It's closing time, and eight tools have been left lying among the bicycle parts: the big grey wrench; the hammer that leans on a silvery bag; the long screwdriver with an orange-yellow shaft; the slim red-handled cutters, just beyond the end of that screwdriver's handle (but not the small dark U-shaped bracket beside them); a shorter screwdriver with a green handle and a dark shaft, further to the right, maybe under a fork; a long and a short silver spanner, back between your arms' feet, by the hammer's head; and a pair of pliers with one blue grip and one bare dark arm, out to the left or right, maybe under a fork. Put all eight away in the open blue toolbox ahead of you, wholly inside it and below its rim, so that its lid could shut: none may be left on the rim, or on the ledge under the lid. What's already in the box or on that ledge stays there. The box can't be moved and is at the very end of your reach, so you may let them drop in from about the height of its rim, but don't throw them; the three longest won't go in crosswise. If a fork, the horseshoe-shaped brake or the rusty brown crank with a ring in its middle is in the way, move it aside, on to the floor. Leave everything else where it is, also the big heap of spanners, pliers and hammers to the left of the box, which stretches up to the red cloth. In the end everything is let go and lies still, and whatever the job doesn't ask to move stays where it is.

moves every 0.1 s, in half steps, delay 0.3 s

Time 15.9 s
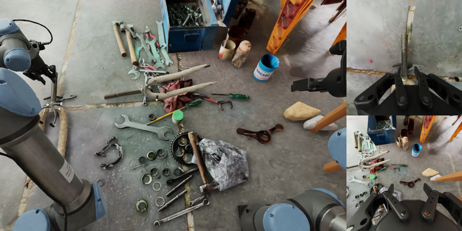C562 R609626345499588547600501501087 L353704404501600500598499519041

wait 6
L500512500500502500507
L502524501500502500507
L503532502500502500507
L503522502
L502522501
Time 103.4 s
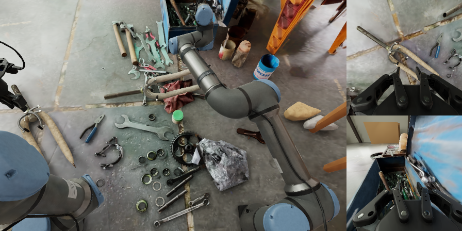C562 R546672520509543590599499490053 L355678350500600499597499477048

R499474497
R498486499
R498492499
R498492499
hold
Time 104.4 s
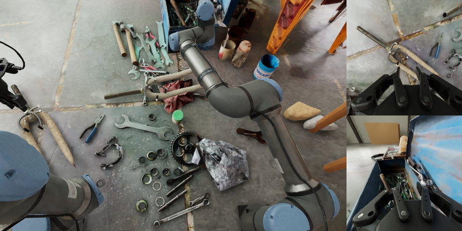C562 R546667520509543590599499490053 L355678350500600499597499477048

hold
R488502497498498499500
R452510482491492495500
R402524461483482490500
R350536431474470484500
R313548400468460480500
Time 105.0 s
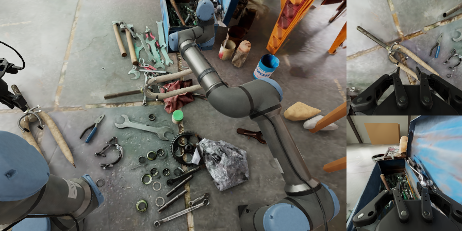C562 R544667519509544590600499491053 L355678350500600499597499477048

R288558361461452476500
R280568319457446471500
R285572277455442470500
R367548346470462480500
R380548321469460478500
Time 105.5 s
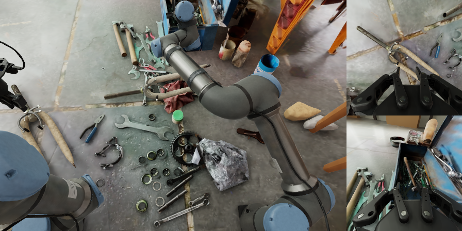C562 R503678494492566575596484524053 L355678350500600499597499477048

R386558280464454475500
R400554300469458478500
R427548294470460480500
R446554263465456476500
R453546286469460478500
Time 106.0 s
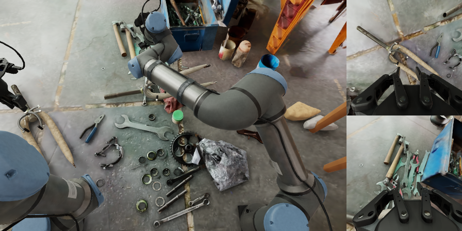C562 R471691447483586548576480562053 L355678350500600499597499477048

R478538294472462481500
R500542282471462478500
R516552214461452472500
R533540255466458475500
R543532299472466481500
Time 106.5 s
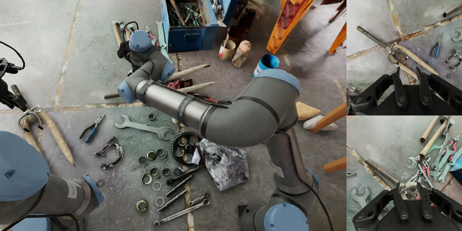C562 R464702399488597523551486585053 L355678350500600499597499477048

R540522351481474486500
R528514409486484492500
R512506461493492496500
R504504490
hold
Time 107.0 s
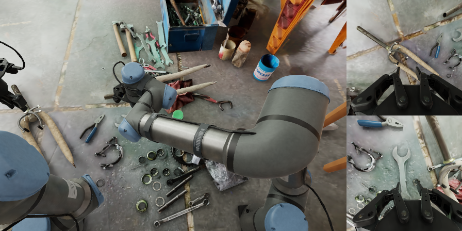C562 R472708357500600501527499596053 L355678350500600499597499477048

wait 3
R500512500
R502524501
R503534499
R504532500
R504532500
R503532502
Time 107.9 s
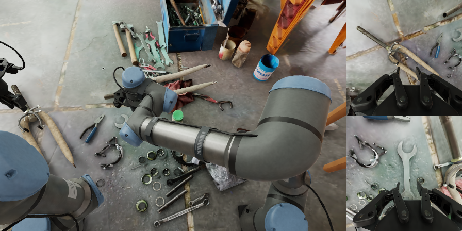C562 R473711356500600500526500597053 L355678350500600499597499477048

R503534502
R502530501
R502528501
R502526501
R502524501
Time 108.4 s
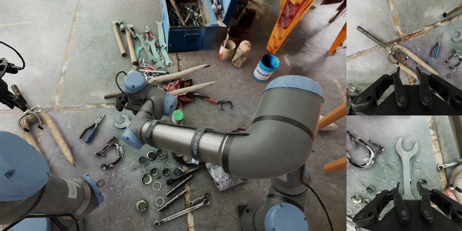C562 R473718356500600500526500597053 L355678350500600499597499477048

R503524499
R503520499
R502520501
R500514500
R502514501
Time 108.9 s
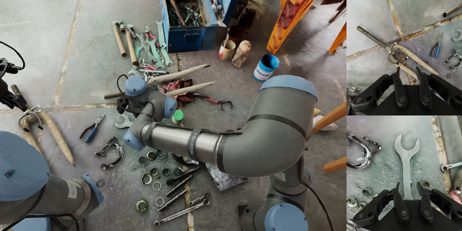C562 R473722356500600500526500597053 L355678350500600499597499477048

R502514501
R502514501
R502514501
R503512499
R502512501
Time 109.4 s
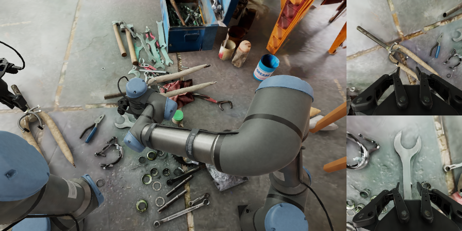C562 R473725356500600500526500597053 L355678350500600499597499477048

R502510501
R500510500
R500508500
R500508500
R502508501
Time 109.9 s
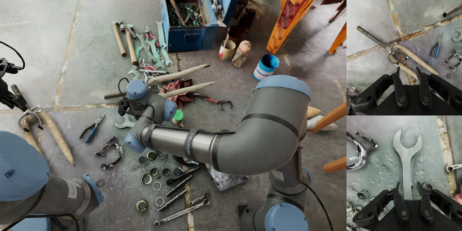C562 R473727356500600500526500597053 L355678350500600499597499477048

R502510501
R500510500
R502510501
R503508499
R503508499
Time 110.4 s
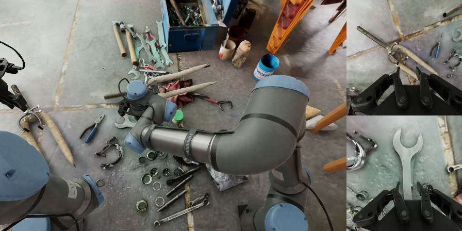C562 R473728356500600500526500597053 L355678350500600499597499477048

R500510500
R500508500
R500506500
hold
hold
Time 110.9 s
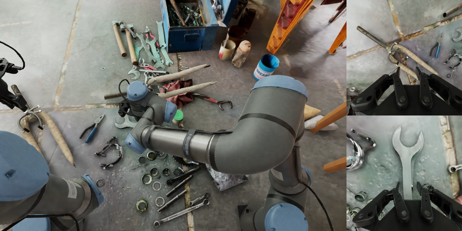C562 R473729356500600500526500597053 L355678350500600499597499477048

hold
R500502500500498500460
R500500500500498500460
R500500500500498500460
R500500500500500500464
R502500501501500498470
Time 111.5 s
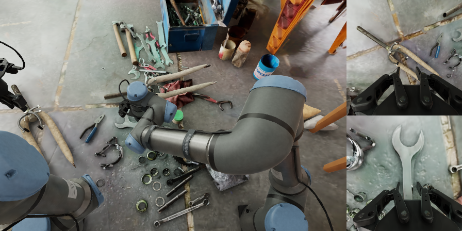C562 R473729356500600500525500597036 L355678350500600499597499477048

R502500501501500498470
R502500501500500500470
hold
hold
hold
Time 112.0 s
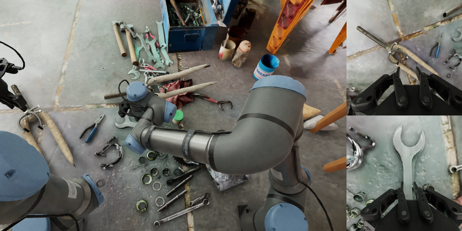C562 R473729356501600500525500597030 L355678350500600499597499477048

hold
R500488500
R500476500
R500464500
R497470501
R497470501
R497470501
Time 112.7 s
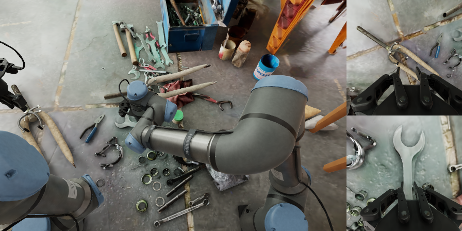C562 R474727356501600500525500597030 L355678350500600499597499477048

R497460501
R497472501
R497470501
R497468501
R497460501
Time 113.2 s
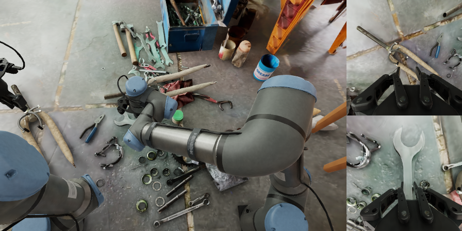C562 R474721356500600500525500597030 L355678350500600499597499477048

R497472501
R497472501
R499468502
R499460502
R497470501
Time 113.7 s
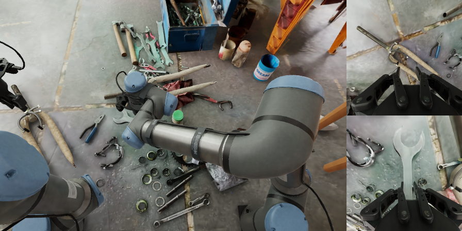C562 R474716356501600500525500597030 L355678350500600499597499477048

R497470501
R498468499
R500460500
R500470500
R497482501
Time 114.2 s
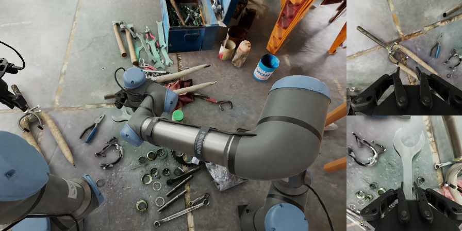C562 R473709356501600500525500597030 L355678350500600499597499477048

R497492501
R497494501
R498496499
R500496500
hold
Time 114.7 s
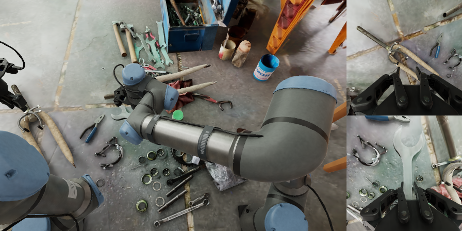C562 R473706356500600500525500597030 L355678350500600499597499477048

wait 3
R493498512503502502490
R475490548509506508490
R452476602517514515490
R437464661526522523490
R430448710534530528490
R434432753542534535490
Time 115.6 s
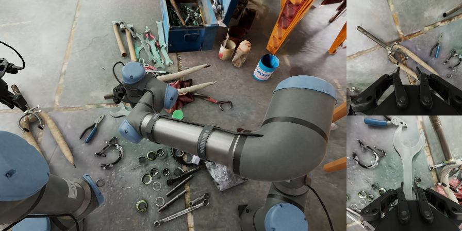C562 R469704363496600505528497596030 L355678350500600499597499477048

R451414787546540540490
R480398809551546543490
R498430703534532528490
R523422704536534529490
R553408724540538534490
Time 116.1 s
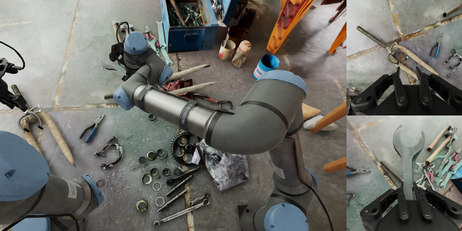C562 R457686420475588540557480580030 L355678350500600499597499477048

R549412703538536530490
R578416686538536530490
R608406683541538532490
R601410665538534530490
R617420638534534528490
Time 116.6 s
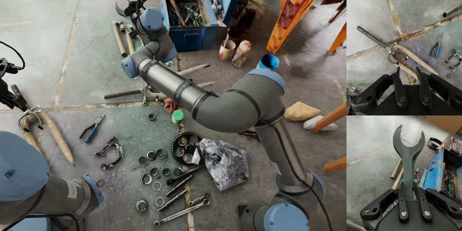C562 R464669462472568568579476557030 L355678350500600499597499477048

R634422626536534529490
R693390656549546539490
R688414615543538533490
R660432577536532529490
R627452549527524521490
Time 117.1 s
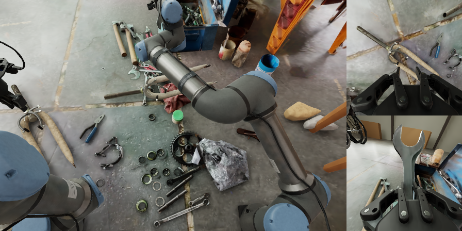C562 R496645500484533593597487522030 L355678350500600499597499477048

R579474527516514512490
R538492511507506504490
R510502504
R502504501
hold
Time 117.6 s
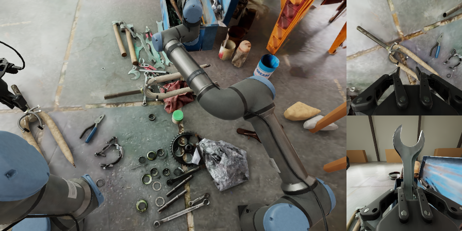C562 R522634511496513599600499504030 L355678350500600499597499477048

R499504502
R499504502
hold
hold
R496584514495500501490
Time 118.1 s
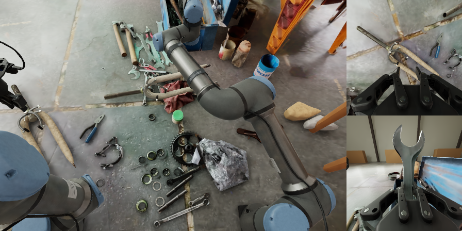C562 R522634511496513599600499504030 L355678350500600499597499477048

R495740532483500501490
R495724527484500500490
R502708520484500500490
R501578505
R501562505
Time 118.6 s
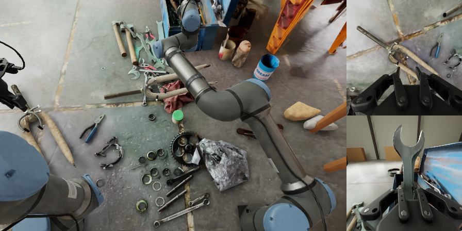C562 R521666515497521598600499504030 L355678350500600499597499477048

hold
R503494499
R503494499
R502494501
R500494500
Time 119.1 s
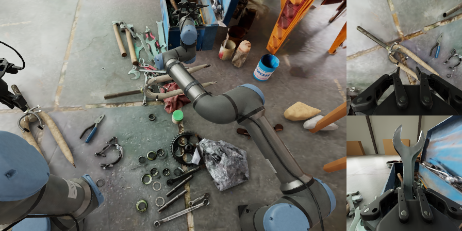C562 R521676516496523597600500504030 L355678350500600499597499477048

hold
R500508500
hold
hold
R500506500500500500525
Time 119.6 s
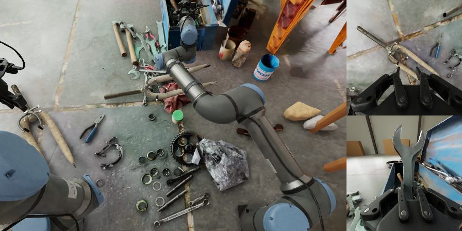C562 R521675516496523597600500504030 L355678350500600499597499477048

R500506500500500500525
R500504500500500500525
R500504500498500499517
R500492500498500499506
R500478500
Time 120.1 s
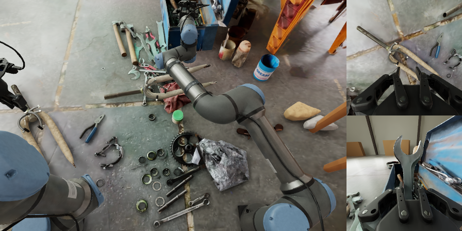C562 R521674516496522597600500504049 L355678350500600499597499477048

R500468500
R501464498
R499464497
R499464497
R500478500
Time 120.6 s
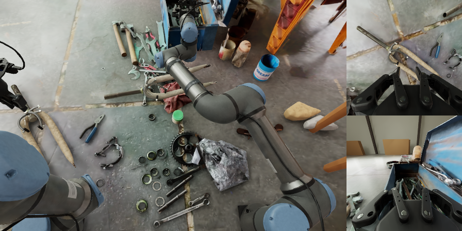C562 R521672516496523597600500504055 L355678350500600499597499477048

R500486500
R500492500
hold
R498496499
R498496499
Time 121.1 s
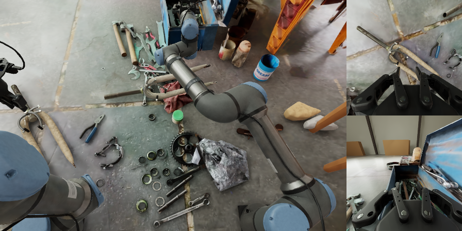C562 R521668516496523597600500504055 L355678350500600499597499477048

hold
R500496500
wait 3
R492498498
R470496488498496499500
R436492475495492497500
R400490457490486494500
R368490440487480490500
R342488417486474489500
R322488393482470487500
R308486366481468486500
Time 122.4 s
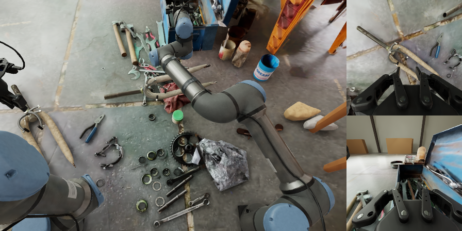C562 R506666509490528596599497511055 L355678350500600499597499477048

R299486337478464482500
R299490307478462482500
R306492276476458478500
R320496247476456478500
R342502222475454475500
